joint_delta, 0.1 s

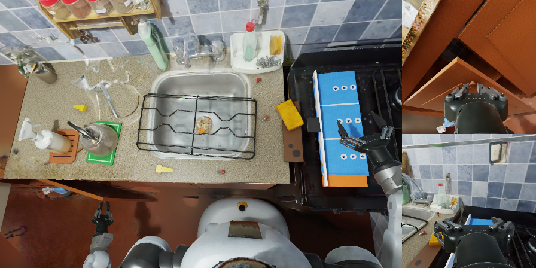R joints -104 59 70 134 41 -32 -22, 422 -345 574, 94 24 -26, 25 -97 1, 102. L joints 133 -60 -57 -78 5 -26 -10, 130 661 213, 81 30 -50, -18 -68 -71, 24. Camera 148 7 1363, 26 16 -95, 3 -99 -16

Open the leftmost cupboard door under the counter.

L501501498508499491501513
